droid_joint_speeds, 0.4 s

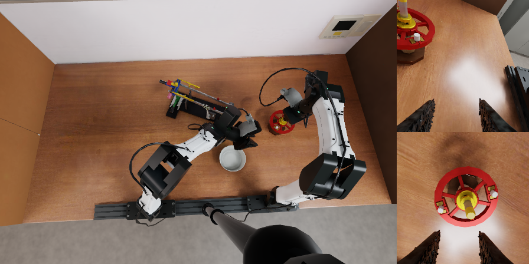R joints -15 98 84 -68 -2 -39, 330 -331 176, 14 -1 -99, 40 -91 7, 35. L joints -46 114 70 2 45 9, 249 -186 135, -15 -87 -48, -94 -3 35, 40. Camera 29 56 949, 31 -2 -95, -5 -100 0

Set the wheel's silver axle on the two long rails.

[-0.14, -0.09, -0.19, 0.27, -0.14, 0.23, 0.59, 0.00, 0.00, 0.00, 0.00, 0.00, 0.00, 0.54]
